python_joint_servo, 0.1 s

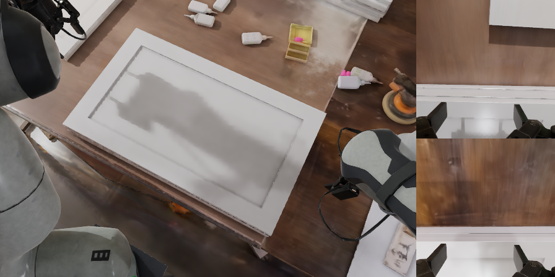R joints 3 1 14 -142 30 145 84, 461 -104 152, 0 29 -96, -100 1 0, 87. L joints 34 29 13 -98 -20 112 -34, 458 687 153, 1 -30 -95, 100 1 1, 88. Camera 106 56 955, 33 18 -93, 47 -88 0
right.servo_j([0.057, 0.014, 0.248, -2.480, 0.525, 2.532, 1.463])
right.gripper.move(0.087)
left.servo_j([0.599, 0.504, 0.231, -1.711, -0.357, 1.947, -0.594])
left.gripper.move(0.088)

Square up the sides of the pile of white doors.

right.gripper.move(0.088)
left.servo_j([0.593, 0.499, 0.239, -1.714, -0.350, 1.945, -0.596])
